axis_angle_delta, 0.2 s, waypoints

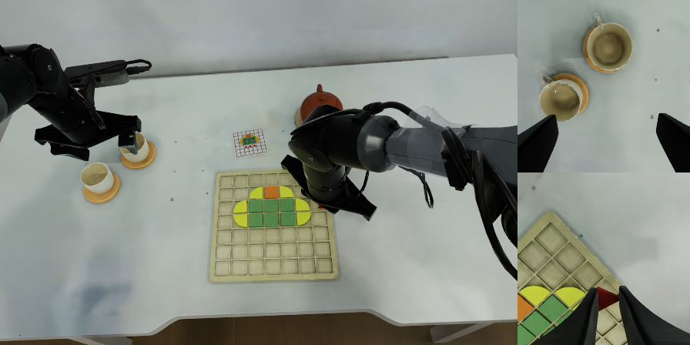R 318 -91 53, 12 -13 -99, -65 -76 2, 19. L 411 288 120, 17 -2 -98, 6 -100 3, 83. Camera 20 -2 630, 54 4 -84, -3 -100 -7

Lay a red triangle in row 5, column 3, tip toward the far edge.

right position: -2.1 7.0 0.2; rotation: -0.50 -0.25 0.83 6.4; gripper: 0.7
left position: 0.0 0.0 0.0; gripper: 8.4
